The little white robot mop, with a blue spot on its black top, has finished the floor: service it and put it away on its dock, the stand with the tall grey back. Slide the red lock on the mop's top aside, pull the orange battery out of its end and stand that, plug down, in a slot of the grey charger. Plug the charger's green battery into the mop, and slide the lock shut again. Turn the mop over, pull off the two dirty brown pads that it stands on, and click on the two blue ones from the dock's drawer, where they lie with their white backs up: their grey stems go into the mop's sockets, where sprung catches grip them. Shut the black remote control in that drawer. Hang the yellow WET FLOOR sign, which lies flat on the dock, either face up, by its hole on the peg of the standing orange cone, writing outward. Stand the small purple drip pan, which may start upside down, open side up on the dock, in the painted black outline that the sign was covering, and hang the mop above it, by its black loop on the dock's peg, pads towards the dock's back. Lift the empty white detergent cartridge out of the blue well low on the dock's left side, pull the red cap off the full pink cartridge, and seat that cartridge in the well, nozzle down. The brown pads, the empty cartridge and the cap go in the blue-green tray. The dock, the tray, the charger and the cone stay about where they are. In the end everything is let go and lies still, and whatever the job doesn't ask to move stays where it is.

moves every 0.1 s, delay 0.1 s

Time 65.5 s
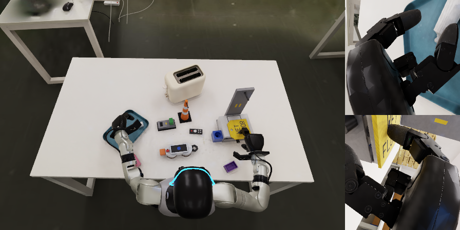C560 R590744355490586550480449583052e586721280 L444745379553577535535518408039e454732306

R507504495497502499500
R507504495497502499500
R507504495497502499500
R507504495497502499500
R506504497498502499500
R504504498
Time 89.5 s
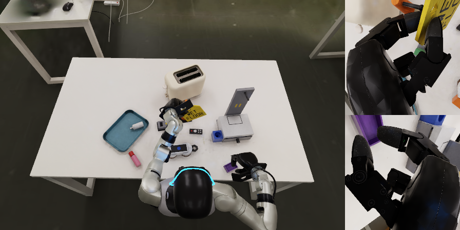C560 R577748320484598492460501591017e584712259 L514722384574567502513488402005e486715327

L497502501
L497501501
L498501501
L497501501
L497501501
L498500501
L498500501
L497501501
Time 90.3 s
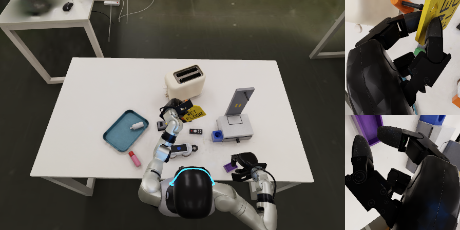C560 R577748320484598492460501591017e584712259 L514723384574568501513488402005e486715327

L497501501
L497501501
L497501501
L497501501
L497501500
L497501501
L497501501
L497501501
L497501501
L497501501
L497501501
L497501501
L497501501
L498501500
hold
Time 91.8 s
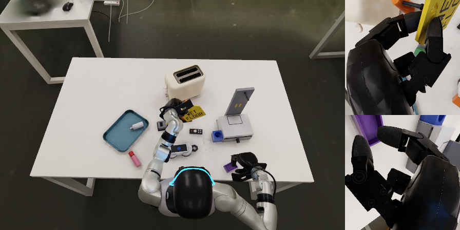C560 R577748320484598492460501591017e584712259 L514723384573568502514488402005e486715327

hold
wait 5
L500499502
L500500503500499500500
L500500505
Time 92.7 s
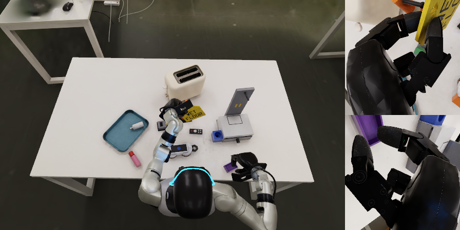C560 R577748320484598492460501591017e584712259 L513723384573568502515488402005e486715327

L501500506500499501500
L502501506
L503502505
L502502506
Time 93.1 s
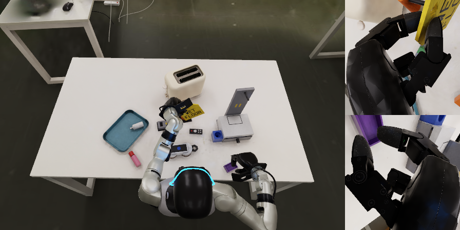C560 R577748320484598492460501591017e584712259 L513723386572569504517488402005e486713327

L501501508
L502501505
L502501505
L502501506
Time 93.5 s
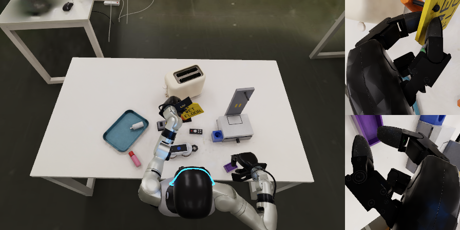C560 R577748320484598492460501591017e584712259 L512724388572570504517488402005e487712328

L502501506
L501501505
L502500505
L502499503
